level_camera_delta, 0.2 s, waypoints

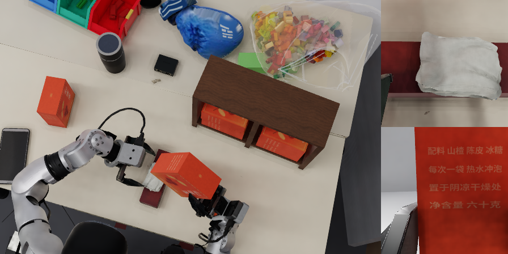R 21 1151 212, -44 -82 36, 47 12 87, 49. L -108 1308 286, 71 66 -25, -32 -1 -95, 81. Camera 1392, 0 96 29, 100 0 0

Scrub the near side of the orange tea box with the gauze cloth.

R497501501500498499458 L500500500500500500501
